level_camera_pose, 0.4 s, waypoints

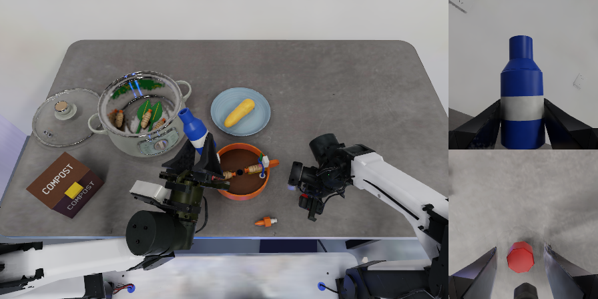R 219 709 229, -17 99 -1, 36 7 93, 42. L -44 426 251, 21 -29 93, 78 -52 -34, 38. Camera 739, 0 88 47, 100 0 0
R555677307483599499536507593042 L489606313521471593578448466038

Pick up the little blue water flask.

R554675307483599500536506593042 L489606313522471593578448466000
